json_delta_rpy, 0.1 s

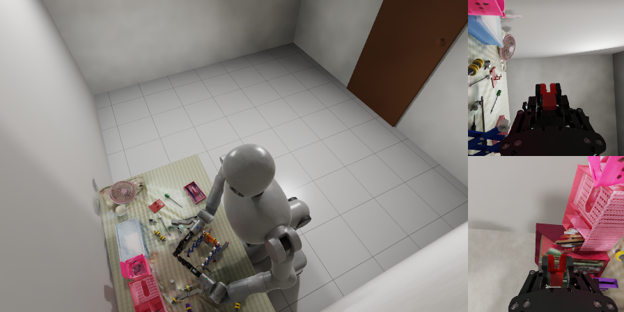R 422 -58 216, 87 50 0, 5 -8 -100, 24. L 410 -17 212, 47 -88 10, -5 9 99, 33. Camera 327 463 1615, -26 -56 -79, -90 43 0

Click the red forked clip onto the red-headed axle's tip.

{"right": {"grip": 0.00}, "left": {"position": {"x": 0.4, "y": -0.4, "z": 0.4}, "rotation": {"roll": -0.1, "pitch": 0.1, "yaw": 0.1}, "grip": 0.00}}
